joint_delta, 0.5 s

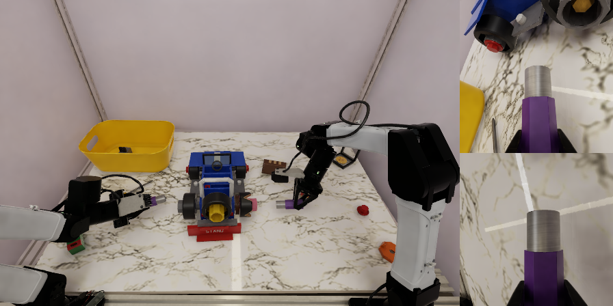R joints 21 116 87 -75 -28 -57, 280 -216 66, -35 36 -86, 88 -20 -44, 29. L joints -12 75 14 25 27 62, 284 269 51, 62 -58 -53, -76 -27 -59, 29. Camera -161 -1 647, 76 0 -65, 0 -100 1

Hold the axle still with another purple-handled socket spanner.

R491597592405414369471 L519486450581567631471
